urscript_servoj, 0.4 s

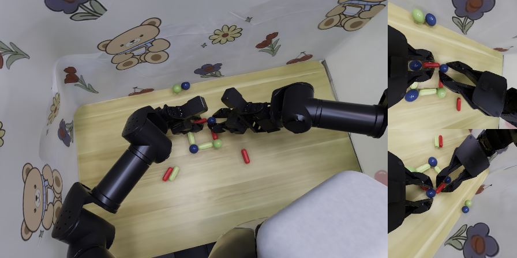R joints -53 -40 84 -101 -75 36 -15, 415 2 24, 30 52 -80, 75 -65 -14, 34. L joints -35 37 -57 -97 5 41 -49, 424 47 16, 6 -54 -84, -100 -10 -1, 18. Camera 197 125 956, 21 -5 -98, -22 -97 0
servoj([-0.9322, -0.6963, 1.4635, -1.7641, -1.3133, 0.6229, -0.2532]) # right
rq_move(162) # right
servoj([-0.6046, 0.6378, -0.9940, -1.6973, 0.0836, 0.7146, -0.8518]) # left
rq_move(205) # left

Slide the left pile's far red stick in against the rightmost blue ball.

rq_move(255) # right
servoj([-0.6364, 0.6468, -1.0313, -1.6526, 0.0639, 0.6154, -0.9159]) # left
rq_move(255) # left
